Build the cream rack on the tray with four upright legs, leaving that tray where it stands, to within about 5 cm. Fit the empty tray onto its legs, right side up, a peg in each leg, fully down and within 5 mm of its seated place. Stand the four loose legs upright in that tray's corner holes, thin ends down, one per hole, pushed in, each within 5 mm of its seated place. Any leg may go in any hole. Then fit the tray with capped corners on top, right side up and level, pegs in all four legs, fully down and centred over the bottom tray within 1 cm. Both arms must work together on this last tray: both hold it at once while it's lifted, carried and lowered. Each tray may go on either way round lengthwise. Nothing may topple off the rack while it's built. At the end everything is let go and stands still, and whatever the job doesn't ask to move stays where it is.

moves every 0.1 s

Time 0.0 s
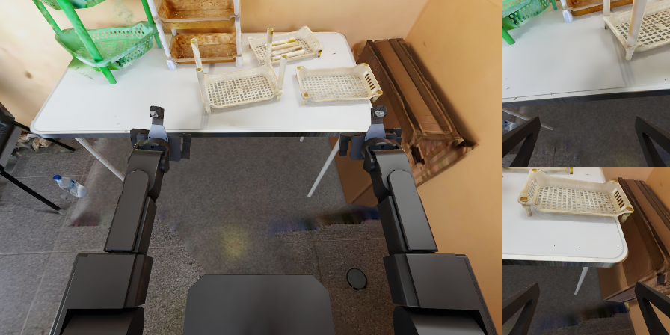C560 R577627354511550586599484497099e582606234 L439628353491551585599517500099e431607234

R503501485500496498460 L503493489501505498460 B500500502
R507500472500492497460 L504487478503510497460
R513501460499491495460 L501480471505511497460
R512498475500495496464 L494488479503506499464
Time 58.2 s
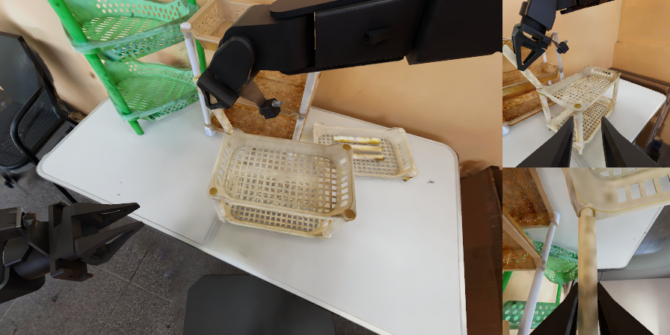C560 R482583340453586522457500410018e577514316 L462581281590504543543500410028e392569192

R505499499505501510490
R512500495505500512490
R515500492504500513490
R513500492504500513490
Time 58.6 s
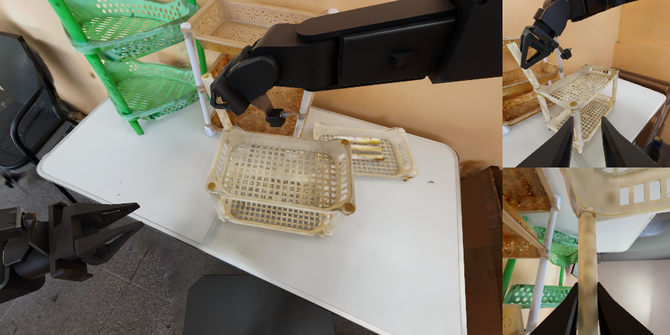C560 R485582340441575529457501410018e584518315 L462581281590504543543500410028e392569192

R510500491503500511490
R508499493502500508490
R507499495503500508490
R508498497503501508490
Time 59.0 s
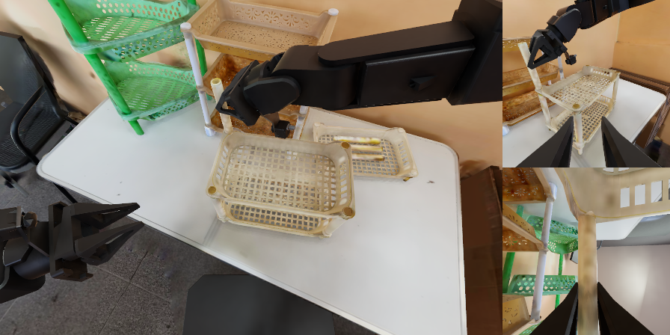C560 R488583337430564533457500410018e592524312 L462581281590504543543500410028e392569192

R509498497503501508490
R507498498502500506490
R504498499
R503498501
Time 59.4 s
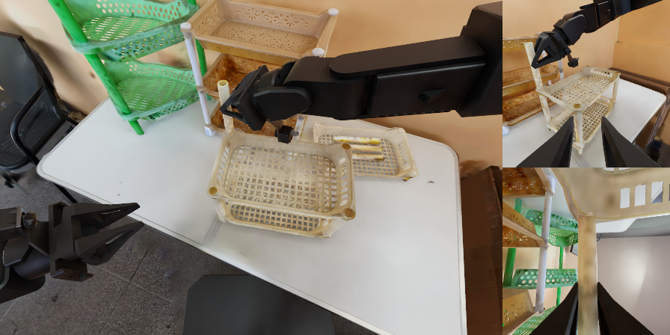C560 R489583337427558535457500410018e596526310 L462581281590504543543500410028e392569192

R502498501
R502498501
R502498501
R502498501
R501498501
R500498501
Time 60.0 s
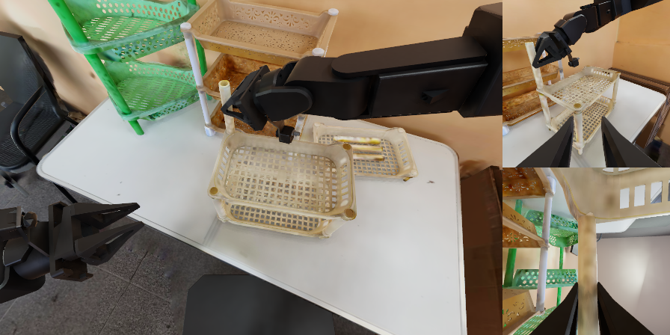C560 R490582336427558535457499410018e596526310 L462581281590504543543500410028e392569192

R500498501
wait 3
R500499501500500500514
R500499501500500500514
R500499501500500500513
hold
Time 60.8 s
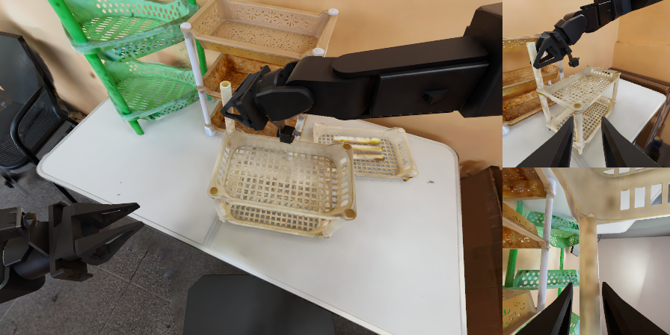C560 R491583337427559535457499410030e597526310 L462581281590504543543500410028e392569192

hold
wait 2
R517487492499502501500
R535474485497505502500
R538475486493509504500
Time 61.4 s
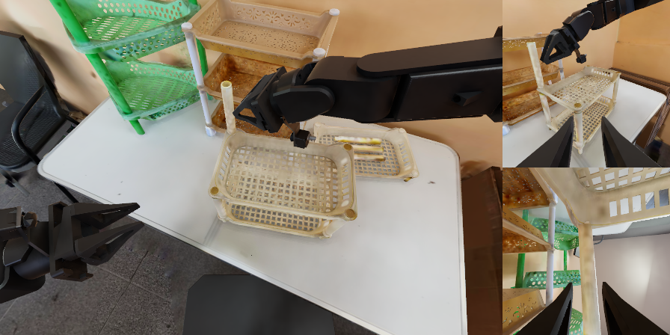C560 R500580333429560536451493413030e604525306 L462581281590504543543500410028e392569192

R525480493491511506500
R515493495489511506500
R515500496488512506500
R521506499487514506500
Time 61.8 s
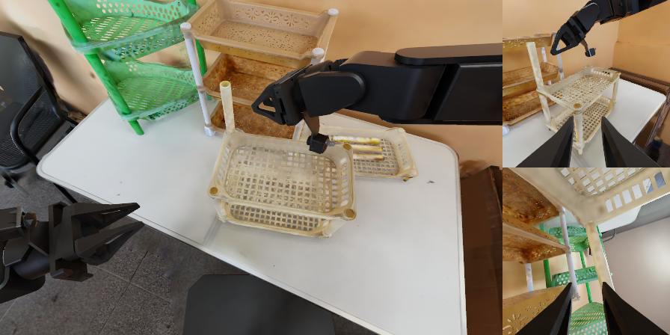C560 R508577333431561538437476426030e613526300 L462581281590504543543500410028e392569192

R521505500488513506500
R523505502488513505500
R524506503488514505500
R526508505489514506500
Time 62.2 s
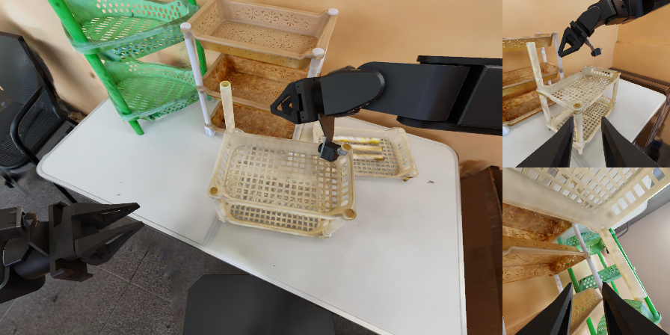C560 R517580333434563540427458446030e620531294 L462581281590504543543500410028e392569192

R527510504488514506500
R529512506488514505500
R530512509489514505500
R533514511488515505500
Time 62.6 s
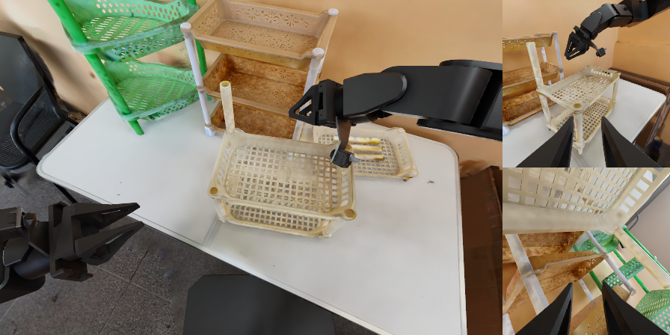C560 R527585334435565540424444468030e626534287 L462581281590504543543500410028e392569192

R535517512488516504500
R535517512488516504500
R535517512488516504500
R537518513488516504500
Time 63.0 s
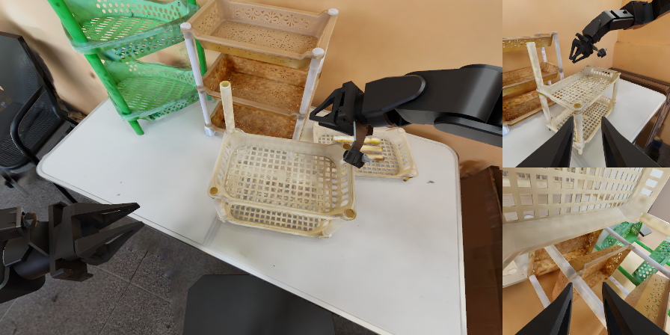C560 R539592336439568540424435495030e631537280 L462581281590504543543500410028e392569192

R537519513488516504500
R537521513488516504500
R537521512487515504500
R537521512487515504500
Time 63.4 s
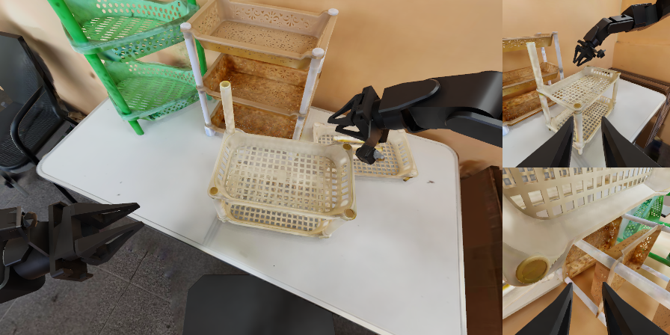C560 R551599339442572538431431523030e634539275 L462581281590504543543500410028e392569192

R537520513488516504500
R536522512488516503500
R536522511487516503500
R535522511487516504500
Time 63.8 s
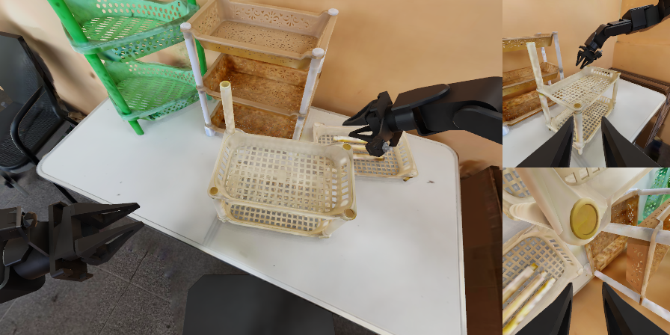C560 R562607342444574536443434548030e636540273 L462581281590504543543500410028e392569192

R535522511488516504500
R535523509487516503500
R533522508487515503500
R529521509488515504500
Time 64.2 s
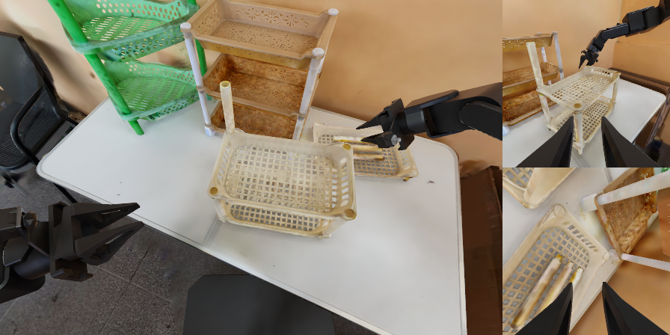C560 R574615344446577533459441570030e636542271 L462581281590504543543500410029e392569192

R527522509487515504500
R522523507487515504500
R519521507487515505500e493515503
R518520505487515505500
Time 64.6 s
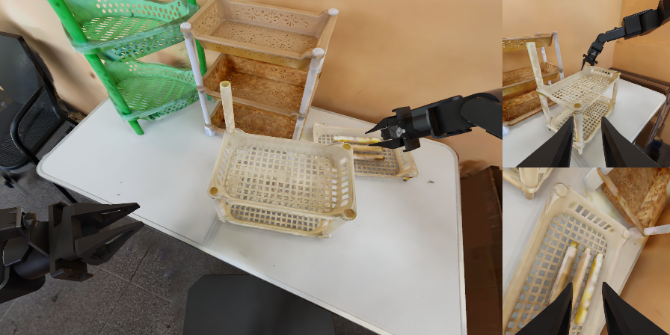C560 R583622346447580529478454586030e634546272 L462581281590504543543500410029e392569192

R516520505487516505500
R514519504488514504500
R511518504488514505500
R507514502492509503500
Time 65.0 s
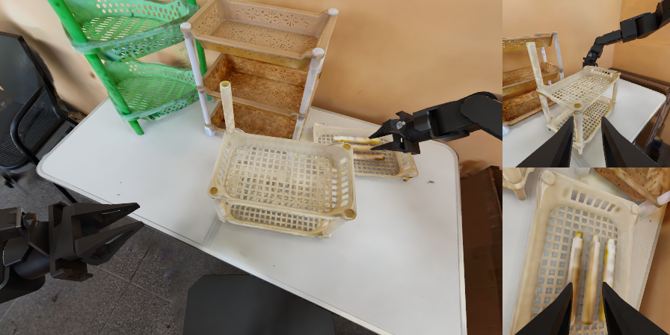C560 R587628347446580525498469595030e632549274 L462581281590504543543500410029e392569192

R504513502495506501500
R502512501496505501500
R500512500496505502500
R500512499496504502500
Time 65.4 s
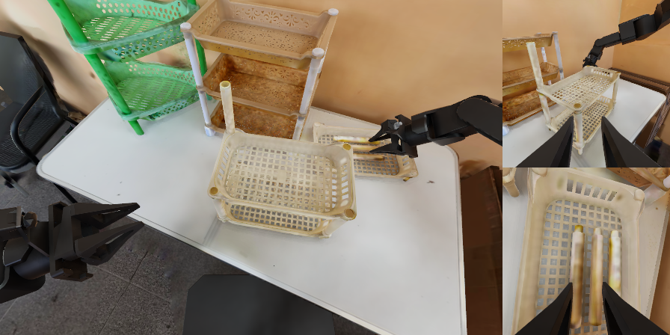C560 R589632347447581525505474596030e630551275 L462581281590504543543500410029e392569192

R501510500496503501500
R500510501496504501500
R499509501497504502500
R499508501497503502500
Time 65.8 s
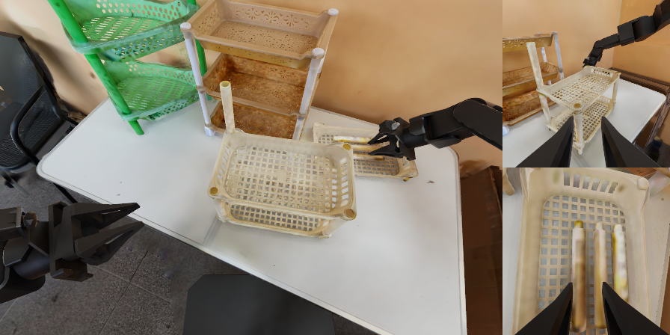C560 R589635347447581524509478597030e629553276 L462581281590504543543500410029e392569192

R500506499
R498503501
R497501500
R497501500
R497501500
R497501500
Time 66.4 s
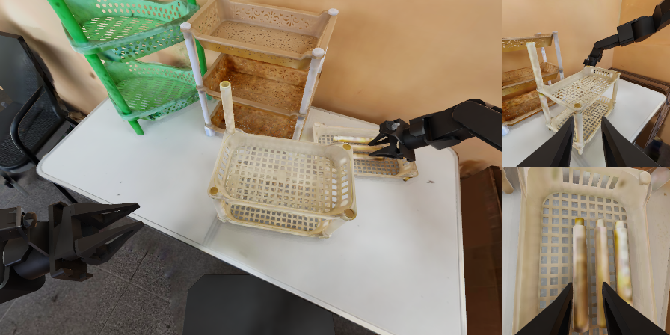C560 R590636347447581523511479597030e628553276 L462581281590504543543500410029e392569192

R497501500
R498501500
hold
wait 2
R500507500500499500500
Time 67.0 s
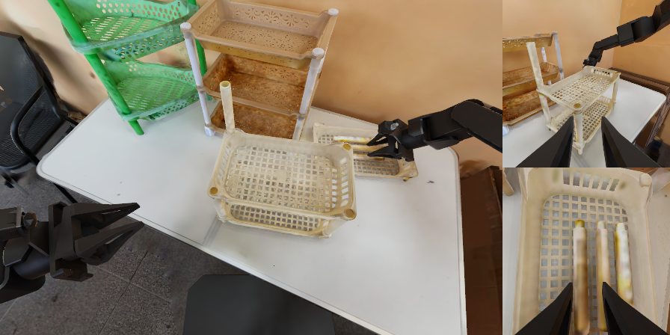C560 R589636347446581523511479597030e628554277 L462581281590504543543500410029e392569192

R499513499500498501500
R500517498
R501515497499498500500
R503512497
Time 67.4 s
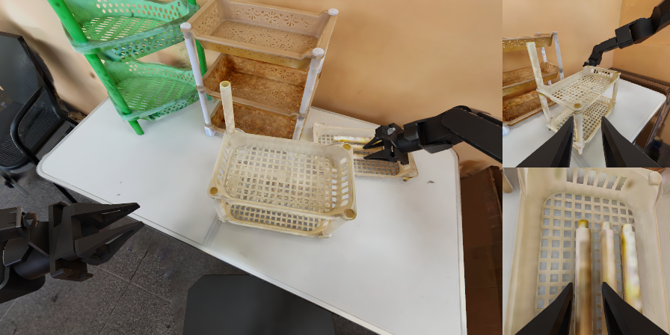C560 R588641346443579522509480598030e625556278 L462581281590504543543500410029e392569192

R504510499
R502509500
R501509500
R501510498
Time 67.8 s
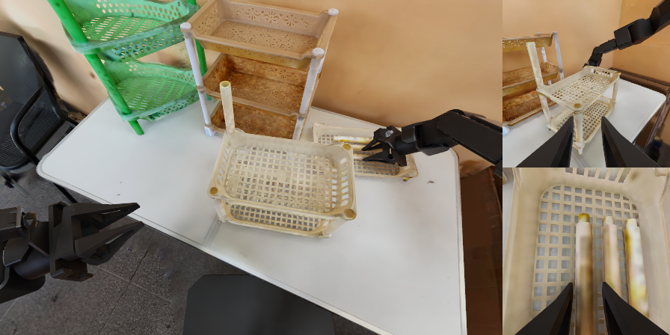C560 R588643347443579522509479597030e624557279 L462581281590504543543500410029e392569192

R502508498
R503506497
R502504498
R501503498
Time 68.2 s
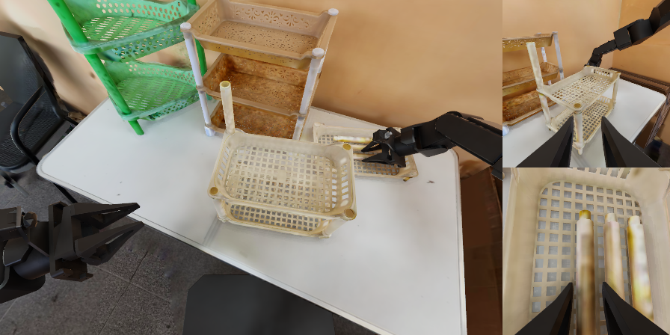C560 R588644347444580522509480597030e623557280 L462581281590504543543500410029e392569192

R501503498
R501502499
hold
hold
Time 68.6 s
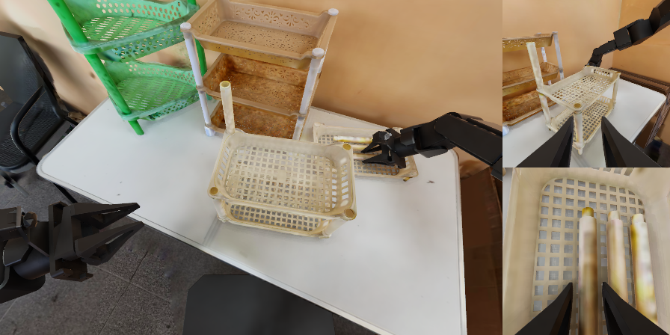C560 R589645346444580521509480598030e623557280 L462581281590504543543500410029e392569192

hold
R500500500500500499470
R500500500500500499470
R499499500500500500482
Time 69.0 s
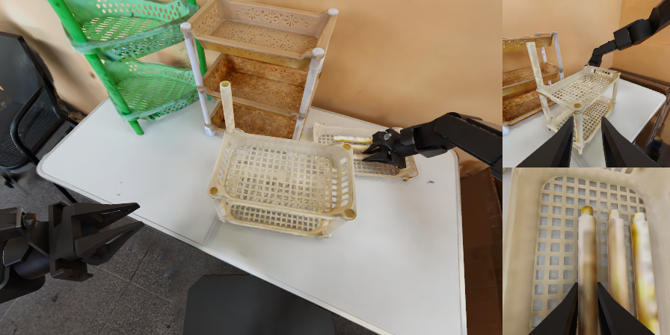C560 R589645346444580521509480598018e624556280 L462581281590504543543500410029e392569192

R499499500500500500483
R499499500500500500483
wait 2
R501476503502498500490
R502454504503495499490
R501441509508489499490
R502436520514486499490
